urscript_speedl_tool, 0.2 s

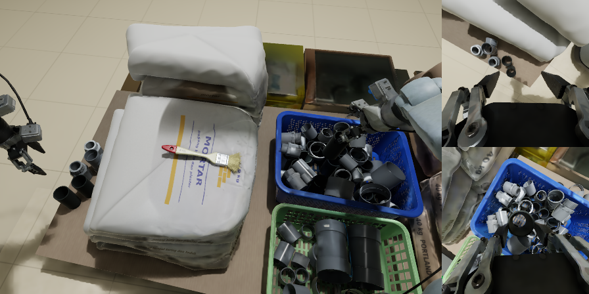R 402 722 493, -18 95 27, 90 4 44, 54. L -535 700 391, 17 99 1, 41 -6 -91, 86. Camera 1036, 0 84 54, 100 0 0

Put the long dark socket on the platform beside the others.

speedl(in_tool([0.056, -0.089, -0.139, 0.37, 0.27, 0.24]), a=5) # right
rq_move(225) # right
speedl(in_tool([0.203, 0.099, -0.092, -0.12, 0.66, -0.01]), a=5) # left
rq_move(38) # left
